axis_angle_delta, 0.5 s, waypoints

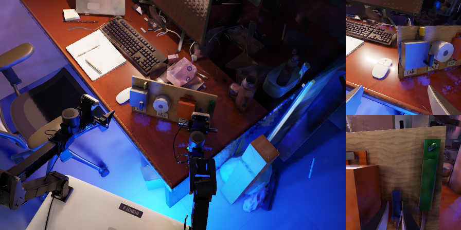R 523 -127 102, 97 23 -7, 23 -97 -5, 20. L 354 249 181, 92 -25 -30, -22 -97 12, 88. Camera -153 -269 1244, 47 19 -86, 37 -93 0

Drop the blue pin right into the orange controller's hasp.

right position: -6.5 -1.8 2.9; rotation: -0.26 0.92 0.29 4.5; gripper: 2.1
left gripper: 8.8
